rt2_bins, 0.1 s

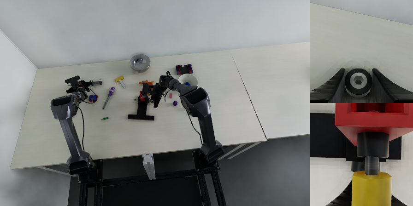R 387 -54 27, 5 33 -94, 99 -16 0, 15. L 573 432 18, 81 31 -50, 36 -93 0, 33. Camera -156 -33 998, 47 -3 -88, -9 -100 -1

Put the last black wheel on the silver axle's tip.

0 128 128 128 128 128 128 255 128 128 134 128 128 128 255
